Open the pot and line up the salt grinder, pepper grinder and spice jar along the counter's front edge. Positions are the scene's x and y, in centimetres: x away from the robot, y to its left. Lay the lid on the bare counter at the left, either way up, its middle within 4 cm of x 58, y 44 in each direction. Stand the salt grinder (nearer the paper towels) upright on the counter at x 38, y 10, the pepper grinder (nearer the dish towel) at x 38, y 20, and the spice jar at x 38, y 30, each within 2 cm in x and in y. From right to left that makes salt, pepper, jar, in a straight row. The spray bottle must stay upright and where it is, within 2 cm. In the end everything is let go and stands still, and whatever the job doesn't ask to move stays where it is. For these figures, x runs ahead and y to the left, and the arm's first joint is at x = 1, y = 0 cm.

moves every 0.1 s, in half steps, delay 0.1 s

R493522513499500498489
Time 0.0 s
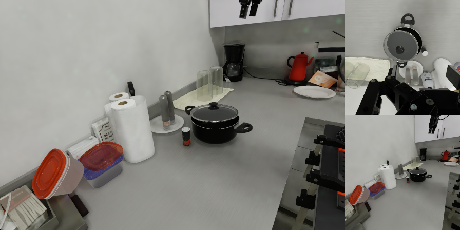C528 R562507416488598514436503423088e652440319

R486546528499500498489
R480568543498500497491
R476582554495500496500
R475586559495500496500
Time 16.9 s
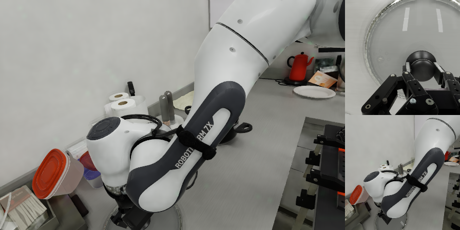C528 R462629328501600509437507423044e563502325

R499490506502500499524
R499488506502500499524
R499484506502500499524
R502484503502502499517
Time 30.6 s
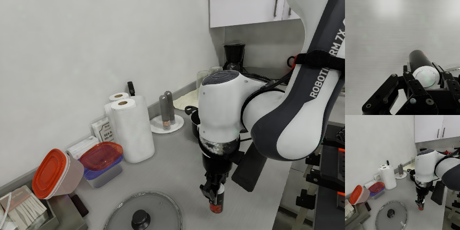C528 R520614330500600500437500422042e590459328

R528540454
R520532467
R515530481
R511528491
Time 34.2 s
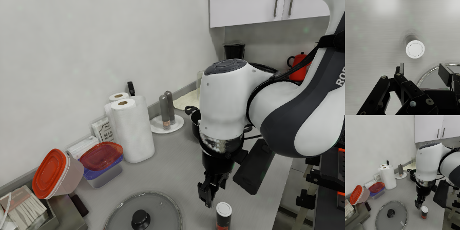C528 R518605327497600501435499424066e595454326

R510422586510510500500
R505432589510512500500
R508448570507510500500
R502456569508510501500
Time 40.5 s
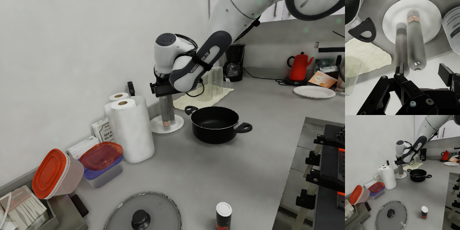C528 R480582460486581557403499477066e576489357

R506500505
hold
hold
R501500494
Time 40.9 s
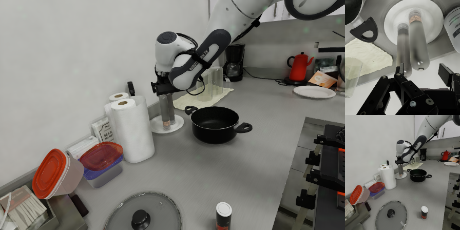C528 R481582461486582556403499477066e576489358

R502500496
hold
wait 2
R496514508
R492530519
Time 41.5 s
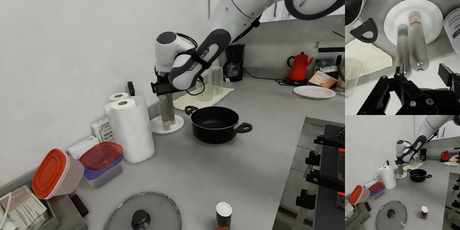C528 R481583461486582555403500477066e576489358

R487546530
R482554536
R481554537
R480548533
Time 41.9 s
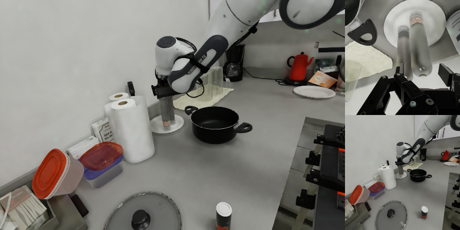C528 R481588464487583555403500477066e575494361

R481534527
R481526522
R483520518
R485518517
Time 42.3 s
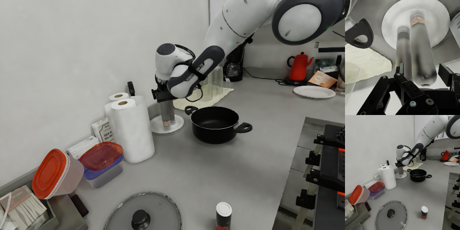C528 R480593467487583555403500477066e575501364

R487518515
R487518515
R487520515
R489516511
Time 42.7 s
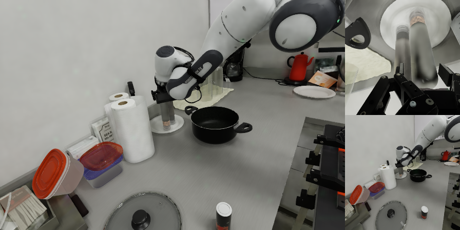C528 R479596469487583555403500477066e574504365

R489512509
R492506506
R492504503
R494502502
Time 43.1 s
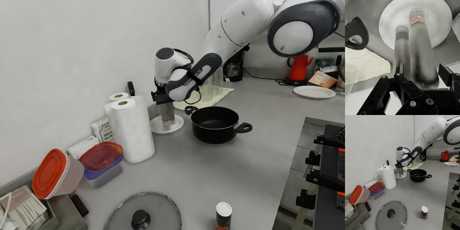C528 R478597470487582555403500477066e574507366

R494502502
R494504502
R494504502
R496504501
R497504502
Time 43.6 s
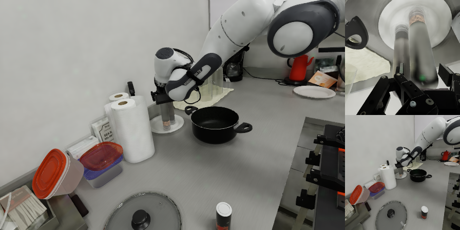C528 R478597470487582555403500477066e574507366

R497504502
R497504502
R496504501
R496504501
R496504501
R496502501
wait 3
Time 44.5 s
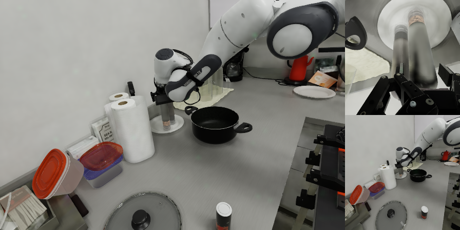C528 R477597470487582555403500477066e574508366

hold
hold
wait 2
R500500500500500500460
R500500500500500500460
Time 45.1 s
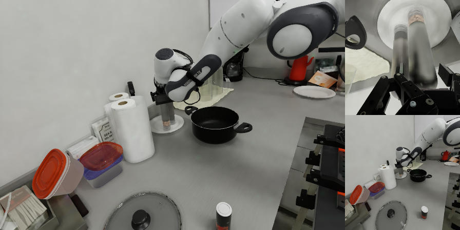C528 R477597470486582555403500477064e574508366

R500500500500500500460
R500500500500500500460
R500500500500500500460
R500500500500500500460
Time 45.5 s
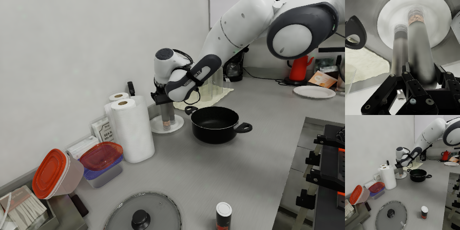C528 R477597470486582555403500477046e574508366

R500500500500500500460
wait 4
R504470492
R505440484
R510394470
R514352456
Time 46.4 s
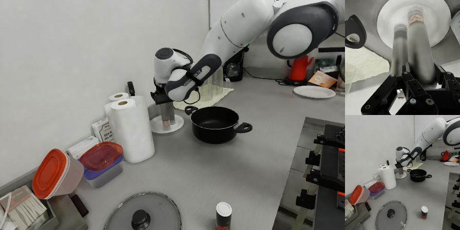C528 R477596470486582556403499476046e575506366

R533330432
R541366438
R561376425500506493490
R575406420500506493490
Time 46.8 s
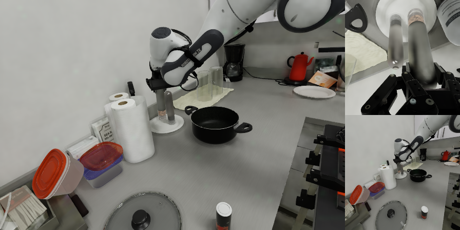C528 R475576465484582556403497476046e576493361

R584422416501508494490
R589430409499510496490
R580446424500510497490
R583456421500510500490
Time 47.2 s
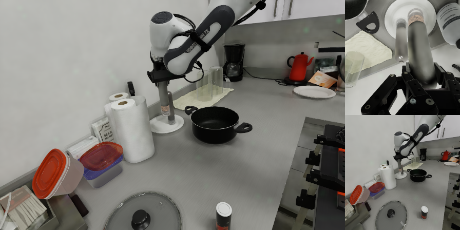C528 R481567455487582556403500477046e579479353

R588466418500512500490
R593470411501512502490
R579472422502510503490
R579476419501510504490
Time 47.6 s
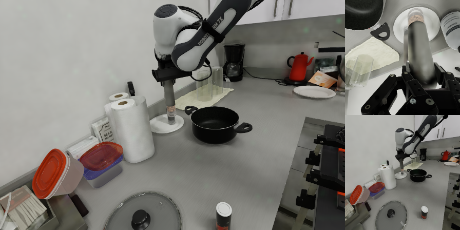C528 R489564446492582556402502482046e583469346

R580478416499508506490
R586480412500510507490
R574482423500508507490
R575482417500508507490
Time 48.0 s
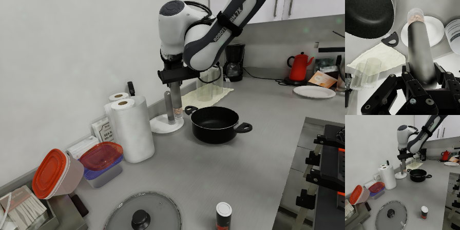C528 R496563436495582557401504486046e588462339

R577484413499508508490
R584484408499508508490
R574484418498506507490
R577486416498508507490
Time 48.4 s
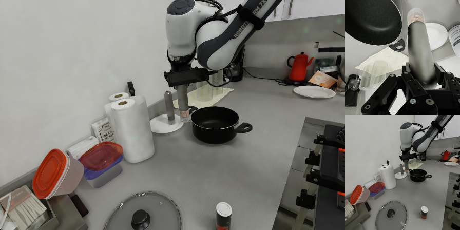C528 R504563427497581559401503490046e594456334

R580486414498508507490
R587486406498510504490
R578486418496508505490
R578486415496510505490
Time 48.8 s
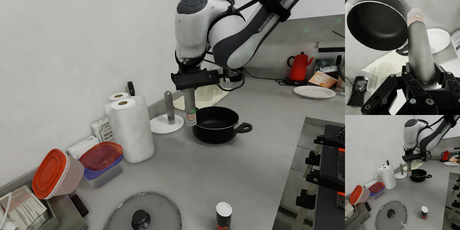C528 R511562417498581559400503493046e601451332

R582486412496510505490
R587488406496510505490
R575488417496508505490
R576490414496506505490
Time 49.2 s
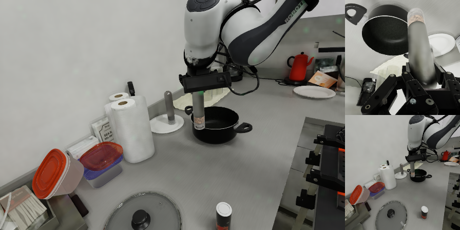C528 R519562408501581559400503498046e609447331

R579490412498506507490
R583492404498508507490
R570492414498506507490
R570494411498504507490
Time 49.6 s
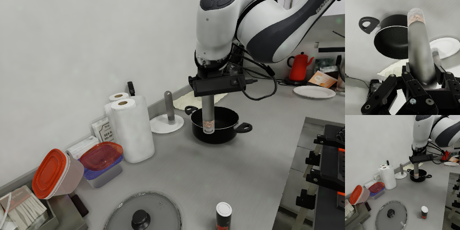C528 R527562398504580559400503502046e618443331

R573498411498504507490
R578502405498504507490
R568502418498504507490
R568508418498502507490
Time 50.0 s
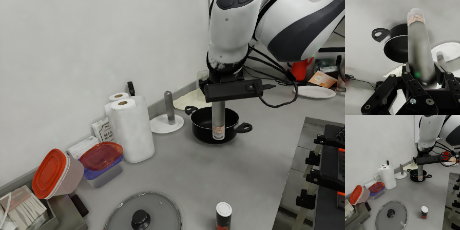C528 R534563388506581559400503506046e626441332

R571516418499502506490
R574524413499502506490
R564520426500502507490
R561532431500500507490
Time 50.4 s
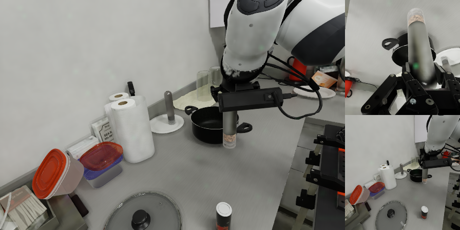C528 R542566379508581558400504508046e631440333

R559542435500498507490
R560554434500498507490
R551546441499498508490
R538560448499496508490
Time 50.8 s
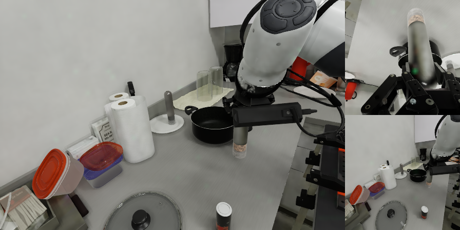C528 R549572371509580559401504509046e631440332

R527570457497496510490
R524578462496496508490
R522578466498496507490
R517562472498496507490
